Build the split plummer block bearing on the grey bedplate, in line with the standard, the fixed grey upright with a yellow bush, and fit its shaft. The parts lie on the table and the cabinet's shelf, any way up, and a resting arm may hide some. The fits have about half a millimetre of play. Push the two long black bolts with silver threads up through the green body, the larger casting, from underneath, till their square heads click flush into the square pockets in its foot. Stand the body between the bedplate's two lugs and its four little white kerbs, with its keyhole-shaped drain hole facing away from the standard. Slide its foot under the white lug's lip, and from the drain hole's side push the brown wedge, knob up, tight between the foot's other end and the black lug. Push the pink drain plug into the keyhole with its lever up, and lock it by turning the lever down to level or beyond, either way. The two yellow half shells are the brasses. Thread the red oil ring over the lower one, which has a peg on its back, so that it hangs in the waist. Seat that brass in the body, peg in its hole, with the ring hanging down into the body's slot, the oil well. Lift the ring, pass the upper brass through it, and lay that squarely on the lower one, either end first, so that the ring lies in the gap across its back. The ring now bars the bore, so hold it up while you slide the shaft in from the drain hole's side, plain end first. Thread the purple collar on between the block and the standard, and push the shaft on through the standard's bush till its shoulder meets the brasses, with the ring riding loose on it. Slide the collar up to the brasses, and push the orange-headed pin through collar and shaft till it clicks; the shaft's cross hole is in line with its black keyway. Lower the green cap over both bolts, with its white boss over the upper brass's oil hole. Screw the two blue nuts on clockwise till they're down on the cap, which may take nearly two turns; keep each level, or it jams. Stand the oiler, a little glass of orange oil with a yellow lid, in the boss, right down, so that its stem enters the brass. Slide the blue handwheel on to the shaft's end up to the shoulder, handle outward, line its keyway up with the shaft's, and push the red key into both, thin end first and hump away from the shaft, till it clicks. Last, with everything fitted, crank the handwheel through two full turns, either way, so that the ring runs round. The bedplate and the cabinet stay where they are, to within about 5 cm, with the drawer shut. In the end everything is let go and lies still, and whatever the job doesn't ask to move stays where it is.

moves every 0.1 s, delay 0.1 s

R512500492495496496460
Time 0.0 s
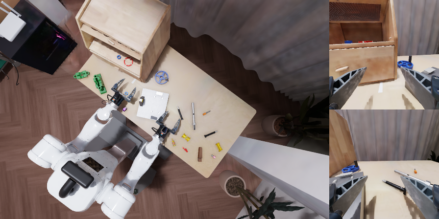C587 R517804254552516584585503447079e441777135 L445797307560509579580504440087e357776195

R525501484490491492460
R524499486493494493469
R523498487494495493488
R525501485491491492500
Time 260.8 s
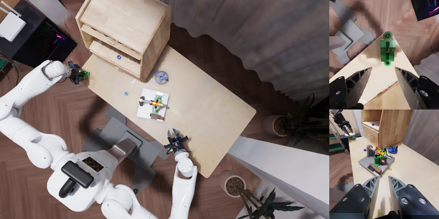C587 R512782232468561572591498542021e510711115 L362805326517597515472490595057e312711254

L492502502500500502500
L492502502500500503500
L493502503
L496501502
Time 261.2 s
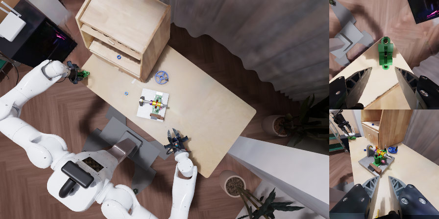C587 R512782232468561572591498542021e510711115 L360806327515598516472489595057e312711255

L498501501
hold
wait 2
L493511499
L488519499500500501500
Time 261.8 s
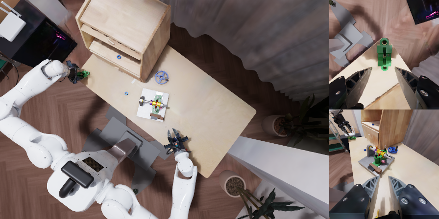C587 R512782232468561572591498542021e510711115 L359807327515598516472489595057e312710255

L487519498
L492515499
L493514500
L494512500499500501500
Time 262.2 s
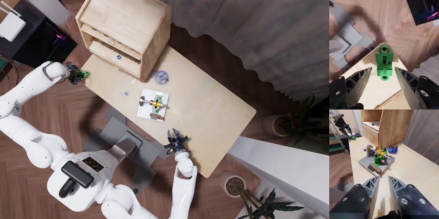C587 R512782232468561572591498542021e510711115 L355815327514598515472489595057e314709257

L495509500
L496507500
L498507500
L500507501
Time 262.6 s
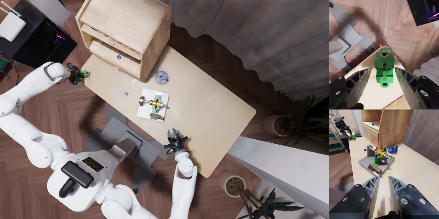C587 R512782232468561572591498542021e510711115 L354818327514598515472489595057e316708259

L500507501
L499507501
L499504501
hold
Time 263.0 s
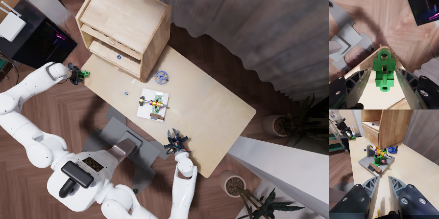C587 R512782232468561572591498542021e510711115 L354820327513598515472489595057e317707261

hold
hold
hold
L500500500500500501460
L500500500500500501460
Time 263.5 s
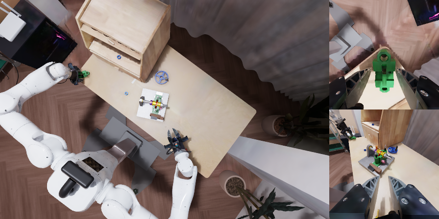C587 R512782232468561572591498542021e510711115 L354820327513598515472489595044e317707261

L500500499500500500460
L501500499500500500460
L500500499500500500460
hold
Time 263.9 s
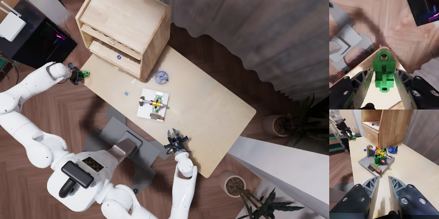C587 R512782232468561572591498542021e510711114 L354820327513598515472489595044e316708260

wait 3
R492496503504495495536 L500489500
R484493507508490491536 L500478500
R481492508509489491522 L516476495497497496490
R483494506508489492500 L528481488492495494490
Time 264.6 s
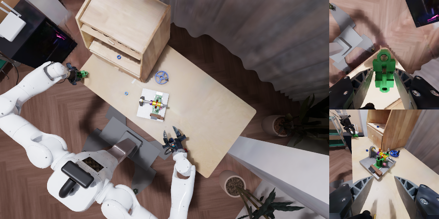C587 R507779234466558574584484551056e510712114 L355814325513598512470492595044e314709258

R487496504505492495500 L524487490494497495490
R488497504504494494500 L523490490494496496490
R486496505506492493500 L528491484491494495490
R486496504506492494500 L528491486491496495490
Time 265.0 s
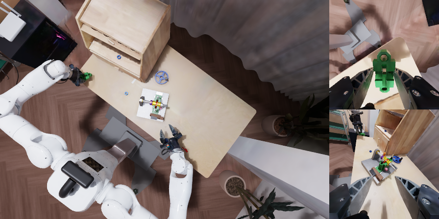C587 R502777236462555575576471559056e510711115 L366810319520598502463506593044e315708259

R488497504506492494500 L528492485491496495490
R485495505506491493500 L529492484491494495490
R487496504505492494500 L527493486492495495490
R486496505506492494500 L527493485491496495490
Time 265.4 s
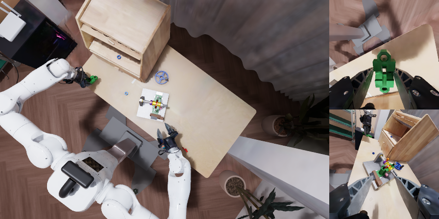C587 R497775238459552575565459564056e511710116 L377807312528595490457522587044e318706262

R486496505506492493500 L529492484490495495490
R486496504505492494500 L526492486492495495490
R486496504506492494500 L526492485492495495490
R485496505506491493500 L529492483490495495490
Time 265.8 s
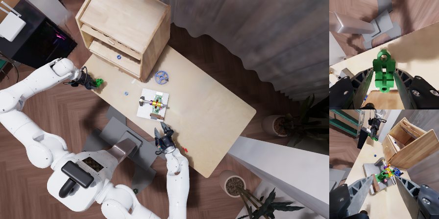C587 R491773240455549574550445567056e513708119 L390803303538590478452540578044e322704265

R486497504505492494500 L527493485491496495490
R487496504506492494500 L526493485492495495490
R486495505507491493500 L529492483491494495490e511492508
R486496505506492494500 L528492484491496495490e513491510
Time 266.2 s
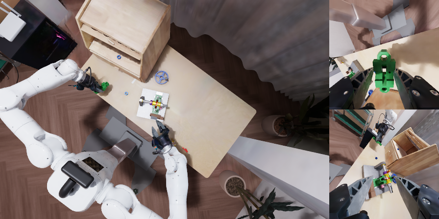C587 R486771242451547573536434566056e514706122 L402800296547583469449554568044e325703268

R486496504505492494500 L525494484491496496490
R485495504506492493500 L527494483490494495490
R486495505506492494500 L527493485492495495490
R486495505506492494500 L527492485492495495490
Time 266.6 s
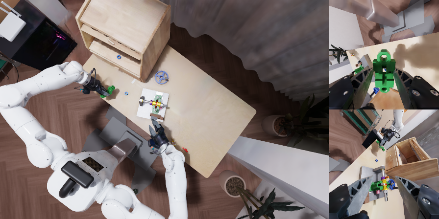C587 R480769244447546572522426563056e516704125 L413797290555575463448566555044e330701271

R486495505506491493500 L530491482490495494490e514495509
R486495504505492494500 L527493484491496494490e514494509
R486495505506492493500 L524494484491496495490
R485494505507491493500 L527493483490494495490
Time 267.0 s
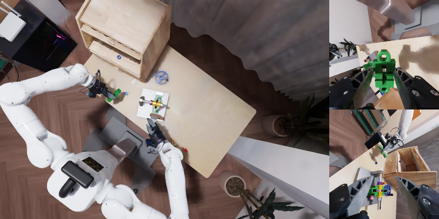C587 R475766246444545569506419558056e517702129 L424793283565563457451577540044e334701274

R486495504506492494500 L525493485492495495490
R493498502503496497500 L526493484492496495490
R497500500 L530492483490494494490
L525493485491495495490
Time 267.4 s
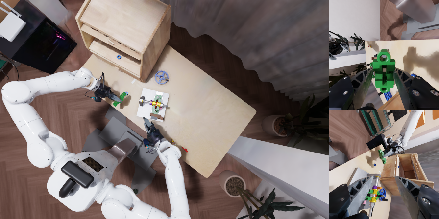C587 R472765247442545568500416555056e518701131 L434791277572553456454585527044e337702276

L524493485491496495490
L529491484490494494490
L525492485492495495490
L524492485491495495490
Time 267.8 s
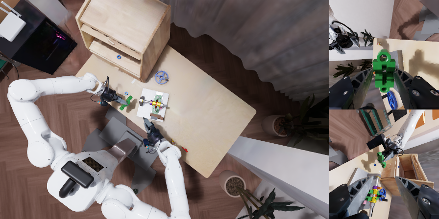C587 R472766247442545568500416555056e518701131 L444788271579542455458590512044e342704278

L529490484488494493490
L521493487491496495490
L520493488491495495490
L526489487488493492490
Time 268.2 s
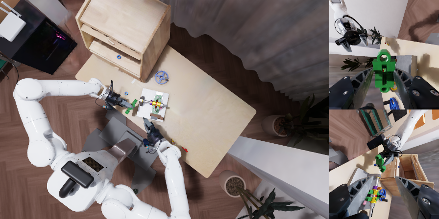C587 R472766247442545568500416555056e518701131 L455784265587526458468594491044e347708280

L526488484486493492490
L524488488486492492490
L521488490486492492490
L518489491487493493490
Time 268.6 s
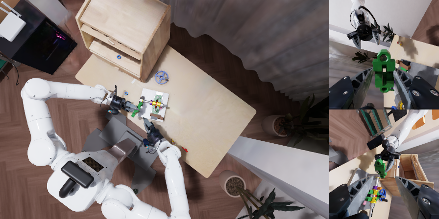C587 R472766247442545568500416555056e518701131 L463779261593509464479593471044e351713281

L511493495493496495490
L509493496493496495490
L511492497491494495490
L511494495492495495490
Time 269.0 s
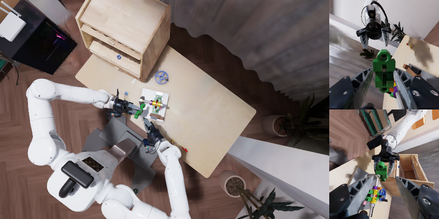C587 R472766247442545568500416555056e518701131 L467776259596498471489590458044e353717281

L506496497495498497490
L505497498496498498490
L507495500496497497490
L507495497495497497490
